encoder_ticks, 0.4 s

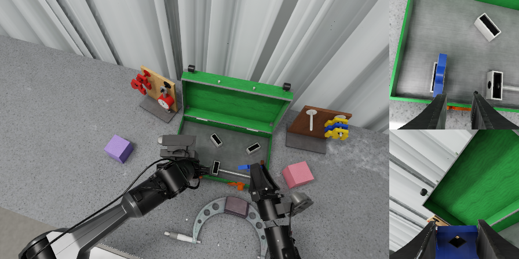R joints 29 84 -42 11 -41 48, 393 -88 195, 89 46 5, 31 -51 -80, 35. L joints -36 102 -88 16 53 -57, 384 94 111, 53 -9 -84, 16 -97 21, 25. Camera 156 12 807, 43 13 -89, 29 -96 0
2374,3009,1570,2173,1583,2599,35,1634,3208,1045,2233,2649,1394,25

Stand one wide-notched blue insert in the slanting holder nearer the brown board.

2373,3010,1573,2174,1578,2599,20,1723,3174,1009,1928,2631,1284,26
